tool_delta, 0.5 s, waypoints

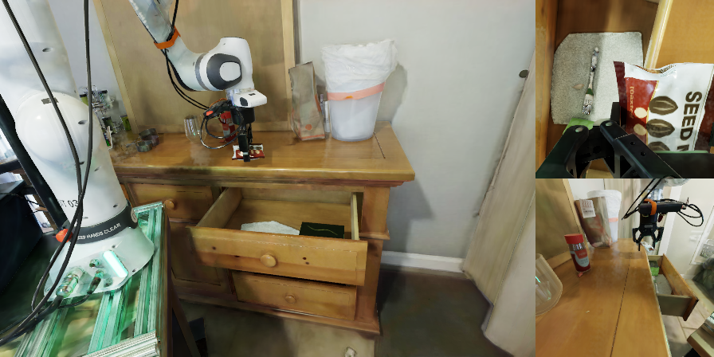R -99 329 802, -1 100 -2, 5 2 100, 67. Camera 368, -5 46 88, 99 10 0

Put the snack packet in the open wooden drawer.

R428361550497498522499
